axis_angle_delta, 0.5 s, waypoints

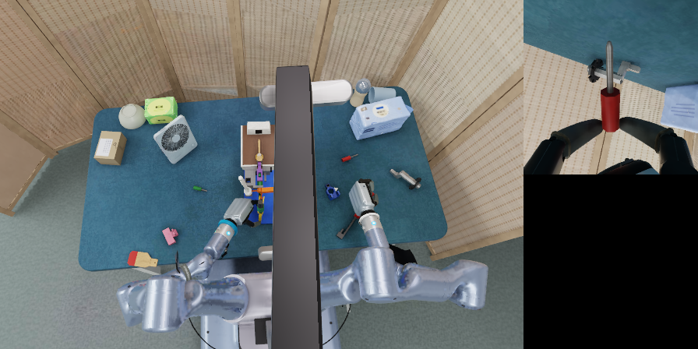R 312 -396 127, 34 -80 -49, 84 49 -21, 14, tips 3 79 129, 5 118 136, -7 87 84, -25 86 81, -44 91 80. L 278 11 51, -15 -68 -71, 97 -23 1, 34, tips -1 66 136, 1 123 144, 11 83 87, 29 84 82, 48 90 80. Camera -38 22 1253, 37 -2 -93, -8 -100 -1

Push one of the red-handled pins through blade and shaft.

right position: 1.3 6.4 1.7; rotation: -0.60 -0.07 0.79 35.3; gripper: 0.0; thumb: 0.0 0.0 0.0; ring: 0.0 0.0 0.0
left position: 0.0 0.0 0.0; rotation: 0.92 -0.38 -0.03 0.1; gripper: 0.0; thumb: 0.0 0.0 0.0; index: 0.0 0.0 0.0; middle: 0.0 0.0 0.0
